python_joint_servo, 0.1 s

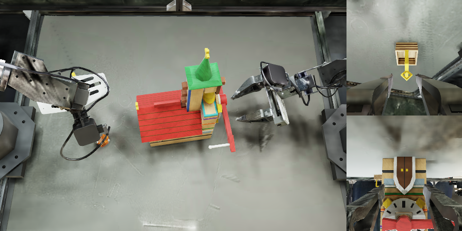R joints -37 -1 68 -61 -45 23, 75 -147 69, -12 86 -50, -99 -14 0, 54. L joints -3 -9 41 30 73 54, 101 243 116, 46 17 -87, -38 92 -2, 33. Camera -267 12 839, 38 0 -92, 1 -100 0
right.servo_j([-0.651, -0.021, 1.181, -1.062, -0.779, 0.399])
right.gripper.move(0.054)
left.servo_j([-0.047, -0.156, 0.723, 0.524, 1.278, 0.942])
left.gripper.move(0.033)

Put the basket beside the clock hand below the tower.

left.servo_j([-0.022, -0.128, 0.743, 0.529, 1.253, 0.937])
